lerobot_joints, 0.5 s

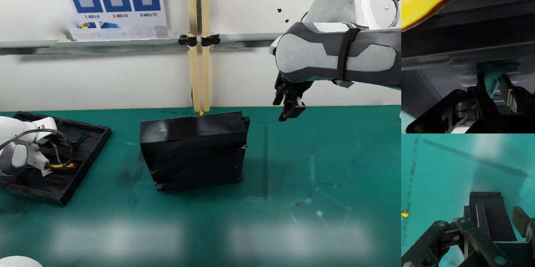R joints 33 -9 -23 -126 2 125 -88, 524 -226 302, 12 11 -99, -99 -10 -14, 55. L joints 81 66 -56 -110 62 161 19, 649 544 20, 49 -24 -84, 43 90 -1, 24. Camera 9 -13 795, 66 3 -75, 0 -100 -3
{"right_j1.pos": 33.3, "right_j2.pos": -9.4, "right_j3.pos": -23.4, "right_j4.pos": -126.3, "right_j5.pos": 2.2, "right_j6.pos": 125.3, "right_j7.pos": -88.3, "right_grip.pos": 63, "left_j1.pos": 80.7, "left_j2.pos": 66.5, "left_j3.pos": -55.8, "left_j4.pos": -110.1, "left_j5.pos": 61.5, "left_j6.pos": 160.9, "left_j7.pos": 18.7, "left_grip.pos": 28}

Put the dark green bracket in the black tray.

{"right_j1.pos": 33.3, "right_j2.pos": -10.0, "right_j3.pos": -23.2, "right_j4.pos": -126.5, "right_j5.pos": 2.2, "right_j6.pos": 125.5, "right_j7.pos": -88.1, "right_grip.pos": 63, "left_j1.pos": 80.9, "left_j2.pos": 65.8, "left_j3.pos": -55.8, "left_j4.pos": -110.7, "left_j5.pos": 61.6, "left_j6.pos": 160.9, "left_j7.pos": 18.7, "left_grip.pos": 0}
